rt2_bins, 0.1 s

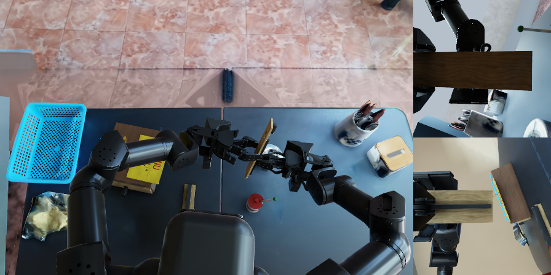R 430 -164 200, 6 100 -1, -94 6 34, 6. L 447 -144 244, -10 -99 -9, 94 -6 -33, 44. Camera 40 -1 1257, 40 2 -92, 8 -100 1

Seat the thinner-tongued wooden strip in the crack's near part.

0 128 128 128 128 128 128 183 128 128 128 128 129 128 255
